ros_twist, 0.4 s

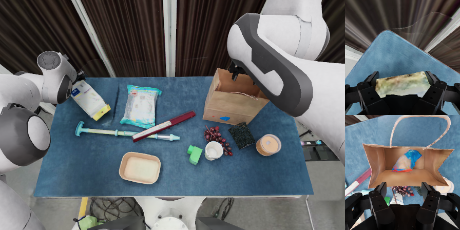R 560 -260 322, 0 0 -100, -21 -98 0, 61. L 702 477 64, 32 23 -92, 58 -81 0, 76. Camera 175 -19 872, 41 1 -91, 2 -100 -1

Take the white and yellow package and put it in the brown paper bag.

right_twist: {linear: {x: 0.000, y: 0.000, z: 0.000}, angular: {x: 0.00, y: 0.00, z: 0.00}}
right_gripper: {position: 0.061}
left_twist: {linear: {x: 0.000, y: -0.001, z: -0.001}, angular: {x: 0.00, y: 0.00, z: 0.00}}
left_gripper: {position: 0.055}
